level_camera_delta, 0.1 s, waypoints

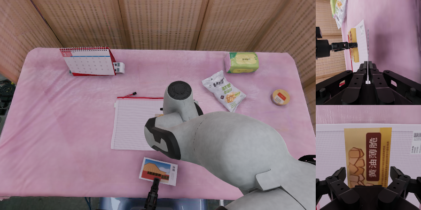R 65 833 247, 0 100 0, -1 0 -100, 85. L -4 783 -3, 22 45 86, -12 89 -44, 3. Camera 850, 0 93 37, 100 0 0

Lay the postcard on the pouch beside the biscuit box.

R500495500500500501500 L500500500499500500497
